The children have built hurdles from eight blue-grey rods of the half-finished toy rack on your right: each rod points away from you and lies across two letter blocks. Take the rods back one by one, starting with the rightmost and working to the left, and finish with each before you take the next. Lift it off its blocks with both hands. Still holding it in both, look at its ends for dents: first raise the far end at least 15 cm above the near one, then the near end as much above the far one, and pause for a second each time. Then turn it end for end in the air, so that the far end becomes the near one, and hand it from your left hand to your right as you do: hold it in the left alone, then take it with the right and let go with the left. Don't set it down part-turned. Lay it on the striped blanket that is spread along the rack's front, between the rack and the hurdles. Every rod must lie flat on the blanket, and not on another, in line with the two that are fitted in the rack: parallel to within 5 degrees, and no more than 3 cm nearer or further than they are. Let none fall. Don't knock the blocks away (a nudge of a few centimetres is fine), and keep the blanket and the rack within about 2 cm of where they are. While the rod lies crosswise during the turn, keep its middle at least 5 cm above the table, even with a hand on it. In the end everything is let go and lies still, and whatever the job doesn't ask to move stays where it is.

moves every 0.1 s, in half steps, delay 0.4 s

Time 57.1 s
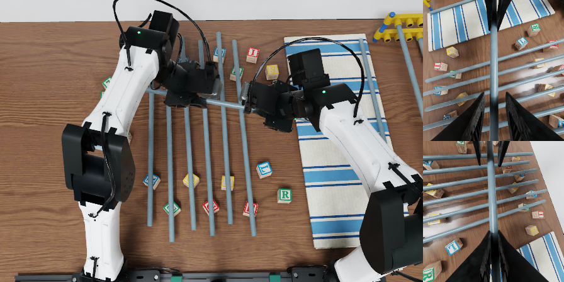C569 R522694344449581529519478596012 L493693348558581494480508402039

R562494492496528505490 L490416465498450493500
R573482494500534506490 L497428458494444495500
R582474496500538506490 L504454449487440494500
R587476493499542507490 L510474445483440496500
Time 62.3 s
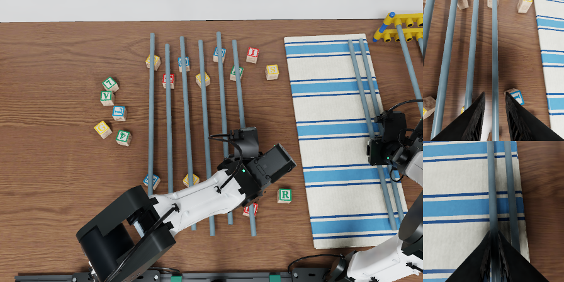C569 R604726336495583555600501507012 L518713320506582558599488507031

hold
hold
R499500502500500500514
R500500500500500500506
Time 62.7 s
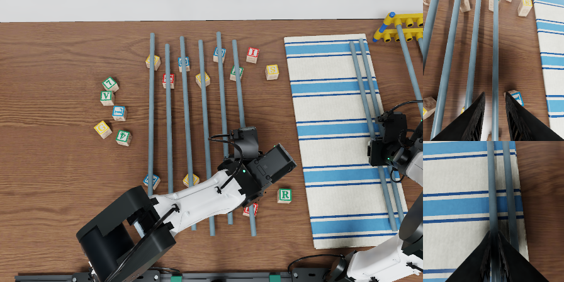C569 R604727336496583555600501506012 L518713320505581558599488508031

hold
hold
hold
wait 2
R502488504504500498500
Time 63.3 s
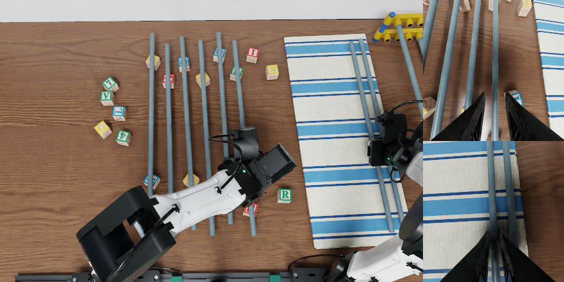C569 R604727336496583555600501506017 L518713320505581558599488508031

R503474508507500495500
R505454512512500492500
R510432516518500489500
R490412521516498493500
R468408522510498498500
R469426521506500500500
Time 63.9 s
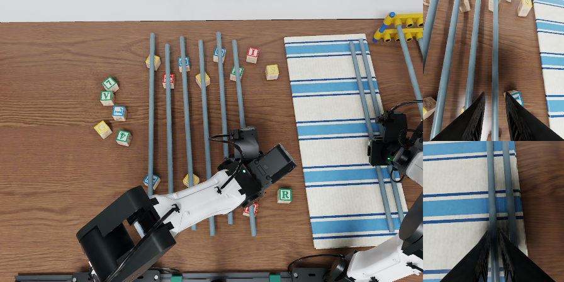C569 R605726336496583556600501506017 L518713320505581558599488508031

R458428540509498502500
R448428545506500505500
R434428546505500510500
R429428550505502512513
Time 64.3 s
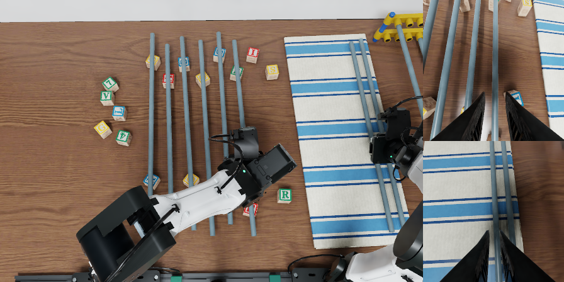C569 R601718336496582557600501506017 L518713320505581558599488508031

R429430550504502514513
R427434548504502514507
R424440548504502517500
R420450547501502517500
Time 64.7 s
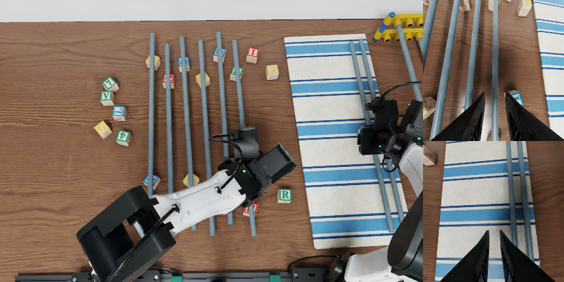C569 R590714340489584553599507508024 L518713320505581558599488508031

R417456545499502520500
R414466542497502521500
R414472539496502523500
R409474538495500525500
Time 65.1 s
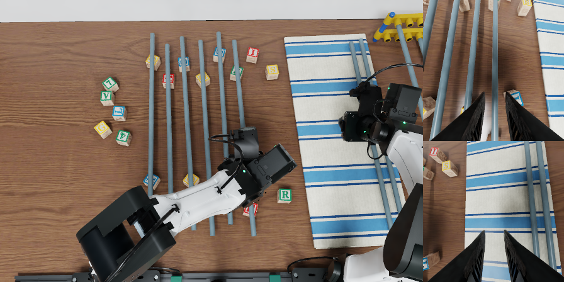C569 R578709345482584551598516508031 L518713320505581558599488508031

R407474539495500525500
R404474539495498525500
R402474537495498525500
R402478537495498525500
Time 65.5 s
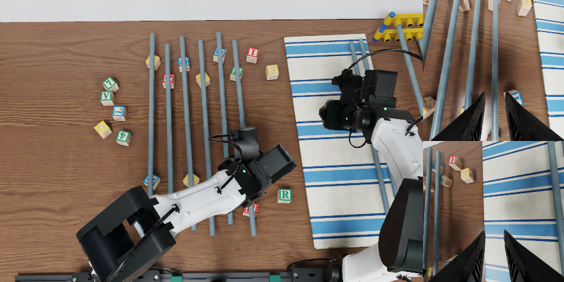C569 R565707350475584548597525507031 L518713320505581558599488508031

R402480535495498525500
R402484532495498525500
R400486533495498525500
R402488535496498523500
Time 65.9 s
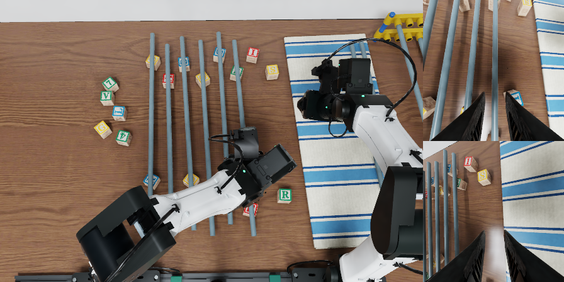C569 R551707355466583544594535506031 L518713320505581558599488508031

R409486533499500520500
R428484525500500516500
R439486522501500514500
R446486523504498511500
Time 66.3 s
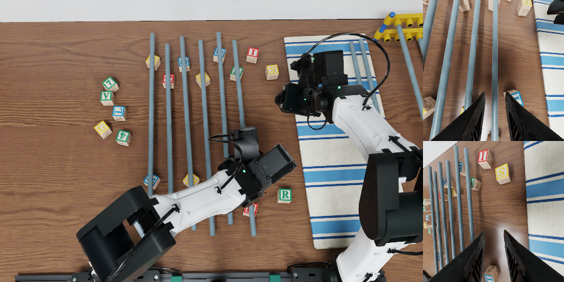C569 R537709358458582539590544504031 L518713320505581558599488508031

R449490520502498510500
R453488518503496508500
R458486519505496507500
R462484520505496507500
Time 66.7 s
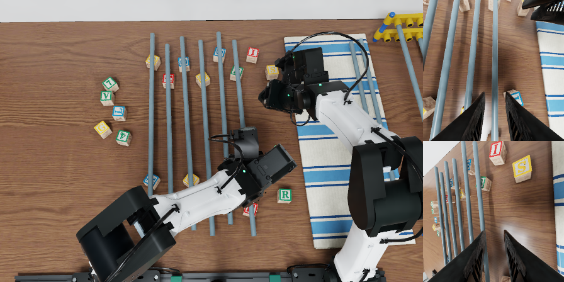C569 R529711360455580538588548502031 L518713320505581558599488508031

R469480518506496505500
R471482515506496505500
R471484515506496505500
R467490514505496504500
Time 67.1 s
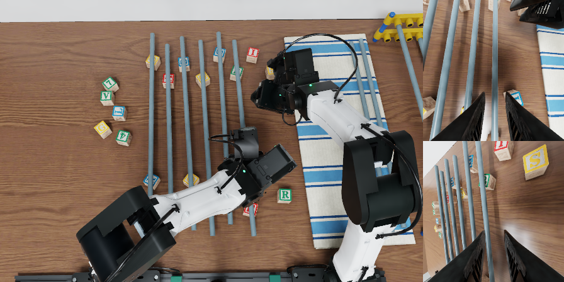C569 R525713361453580537587550502031 L518713320505581558599488508031

R468492512505496504500
R476486513506496502500
R480480514507496504500
R483480514506496502500
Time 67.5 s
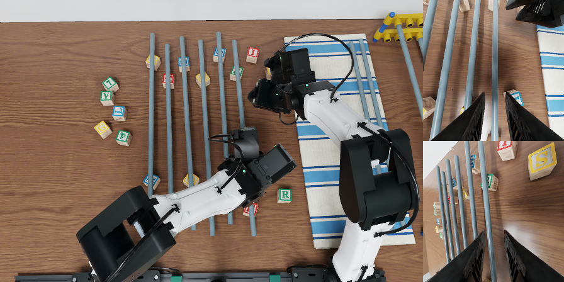C569 R523714361453580537586551502031 L518713320505581558599488508031

R484480513506496502500
R484480513506498502500
R485484508
R489488507
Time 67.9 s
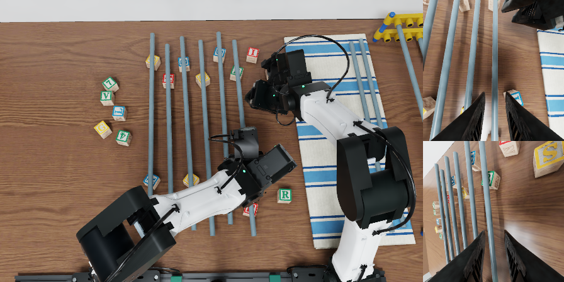C569 R522715362452580537586551502031 L518713320505581558599488508031

R495492503
R497496503
hold
hold
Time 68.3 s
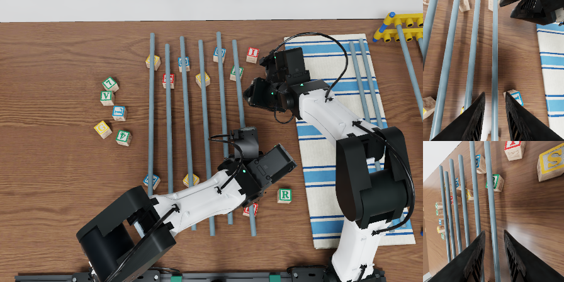C569 R520713363451579538586551504031 L518713320505581558599488508031

R499502502 L500502503
R496506505 L499506504
R492518509 L499514510
R488528511 L495524515
R485536511 L493534518
R485536514 L489544517496502507500
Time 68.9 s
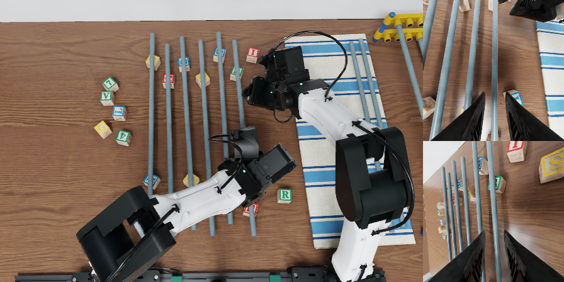C569 R520713363451578539585552504031 L518713320506581559599487508031

R488530514 L484548515495502509500
R494520510 L480540514495500509500
R495516509 L480538512494500510500
R495514509 L480538512495500509500
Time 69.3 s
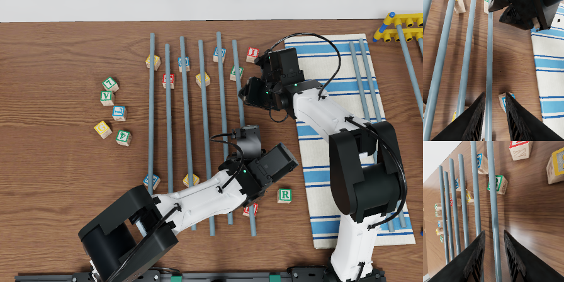C569 R517718365450578538585552505031 L521714322509579560598484507031

R494516510 L481536513496500507500
R497518510 L481534513496500507500
R501514508 L479534509495500509500
R502512507 L478536507494500510500
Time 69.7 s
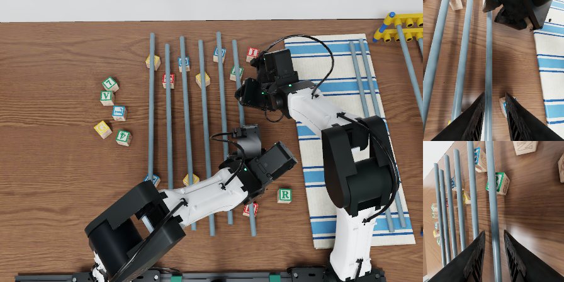C569 R515720367450578538585553505031 L521717323509580560599484507031

R501512508 L479534509495500509500
R501510508 L481530510495500509500
R502510504 L481526507496500507500
R503506503 L482524506496498507500
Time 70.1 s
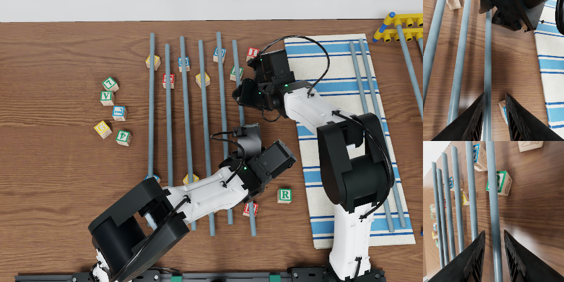C569 R514722367449578538585553504031 L521718325509580560599484506031

R505504504 L482524506495498506500
R506504502 L480524504495498506500
R506504502 L483520504495500506500
R506504502 L489512501
